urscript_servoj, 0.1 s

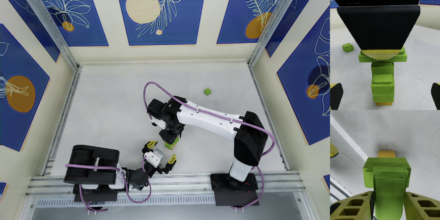R joints 57 102 83 -72 0 4, 181 -35 115, 0 0 -100, 79 -61 0, 30. L joints -91 104 10 83 -53 -8, 131 -1 98, 79 -61 -11, -61 -79 -1, 92. Camera -112 -6 851, 51 0 -86, -2 -100 -1
servoj([0.9917, 1.7764, 1.4563, -1.2481, 0.0030, 0.0732]) # right
rq_move(171) # right
servoj([-1.5895, 1.8129, 0.1811, 1.4463, -0.9251, -0.1309]) # left
rq_move(2) # left

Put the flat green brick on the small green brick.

servoj([0.9960, 1.7670, 1.4523, -1.2402, 0.0009, 0.0655]) # right
rq_move(205) # right
rq_move(0) # left
